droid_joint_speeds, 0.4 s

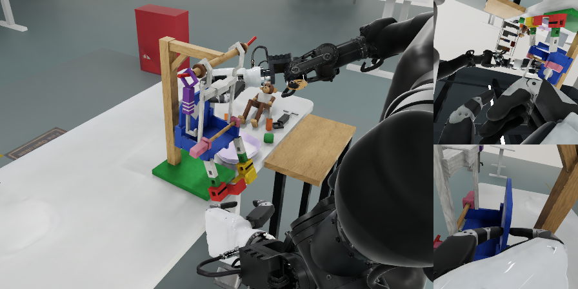R joints 54 -23 15 71 -47 -16 8, 513 -26 219, 8 95 -30, 98 -2 20, 7, tips -4 116 200, -6 147 204, -16 119 142, -33 122 143, -50 129 144. L joints -78 92 57 -123 26 17 -36, 242 251 209, 28 -96 -5, 91 28 -30, 30, tips 40 105 199, 44 159 203, 41 120 137, 59 124 134, 77 131 132. Camera -9 727 686, 46 -70 -55, -83 -55 1

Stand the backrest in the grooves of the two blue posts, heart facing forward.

[0.00, 0.00, 0.00, 0.00, 0.00, 0.00, 0.01, 0.64, 0.001, -0.026, 0.007, 0.000, 0.022, 0.011, 0.000, 0.000, 0.000, 0.000, 0.000, 0.000, 0.000, 0.000, 0.000, 0.00, 0.00, 0.00, 0.00, 0.00, 0.00, 0.00, 0.63, 0.000, 0.000, 0.000, 0.000, 0.000, 0.000, 0.000, 0.000, 0.000, 0.000, 0.000, 0.000, 0.000, 0.000, 0.000]
